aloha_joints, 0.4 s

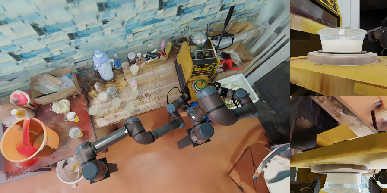R joints 3 -96 128 -63 -45 -156, 331 -610 208, 67 65 -36, -69 72 0, 88. L joints 11 2 17 -198 -83 181, 365 -562 126, 31 -95 -3, -95 -31 0, 52. Camera -83 74 1511, 36 -12 -93, -32 -95 0
[0.193, 0.030, 0.297, -3.450, -1.455, 3.153, 0.59, 0.059, -1.677, 2.229, -1.098, -0.790, -2.723, 1.00]

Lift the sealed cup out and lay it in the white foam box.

[0.193, 0.030, 0.297, -3.450, -1.454, 3.153, 0.44, 0.152, -1.713, 2.270, -1.157, -0.713, -2.650, 1.00]
